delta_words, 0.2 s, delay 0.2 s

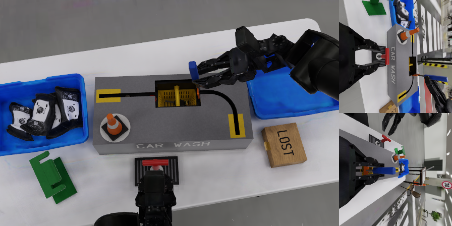R 79 902 459, -85 53 -2, -3 0 100, 24. L -36 982 188, -2 74 68, 100 1 2, 42. Camera 1118, 0 93 36, 100 0 0

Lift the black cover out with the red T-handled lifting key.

R up 13 near 1 tipaway 0 close 24 L right 0 open 1
